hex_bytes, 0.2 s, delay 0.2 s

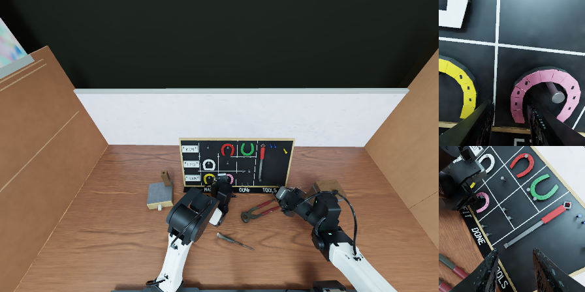R 216 630 363, -55 26 79, 53 -62 58, 33. L -2 793 512, 0 34 94, 100 -8 2, 30. Camera 849, -1 72 70, 100 2 0

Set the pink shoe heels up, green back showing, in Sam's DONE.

800800800800800800A538037FB7FB800800800AF9
